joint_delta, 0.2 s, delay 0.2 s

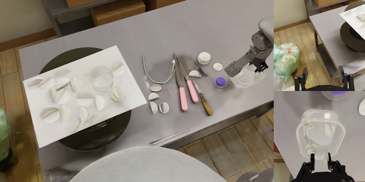R joints 104 78 -125 -70 -13 -8 67, 373 -656 84, 2 -35 -94, 99 11 -2, 27. L joints 71 46 -107 -121 -57 58 -63, 258 434 372, 76 -30 -58, -36 -93 1, 71. Camera 94 3 833, 43 -18 -89, -38 -92 0

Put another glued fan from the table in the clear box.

R481478499559529511498499
